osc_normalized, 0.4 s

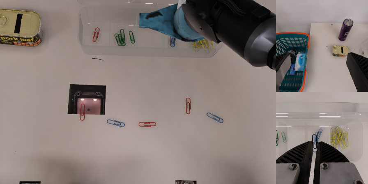R 353 -138 82, 40 0 -92, 0 -100 0, 6. L 213 290 338, 80 0 -60, 1 -100 2, 94. Camera 7 -11 699, 34 -7 -94, -1 -100 7

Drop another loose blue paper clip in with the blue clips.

[0.005, -0.001, -0.072, 0.001, -0.001, 0.010, 0.55, 0.000, 0.000, 0.000, 0.000, 0.000, 0.000, -1.00]
